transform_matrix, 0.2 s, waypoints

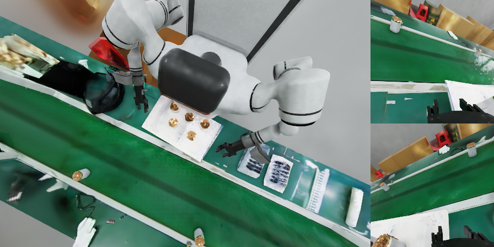R 143 -262 140, 71 30 -63, 1 -91 -42, 50. L 177 232 140, 63 -44 -64, -18 -89 42, 50. Camera 189 24 896, -9 -5 -99, -42 91 0
right matrix: 0.701 0.006 0.713 0.143 -0.299 -0.906 0.301 -0.262 0.648 -0.424 -0.633 0.140; gripper: 0.050
left matrix: 0.752 -0.185 0.632 0.177 0.151 -0.886 -0.438 0.232 0.641 0.425 -0.639 0.140; gripper: 0.050

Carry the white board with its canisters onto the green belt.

right matrix: 0.709 -0.039 0.704 0.109 -0.350 -0.886 0.304 -0.252 0.612 -0.462 -0.642 0.133; gripper: 0.049
left matrix: 0.767 -0.164 0.620 0.149 0.186 -0.868 -0.460 0.217 0.614 0.468 -0.636 0.134; gripper: 0.049
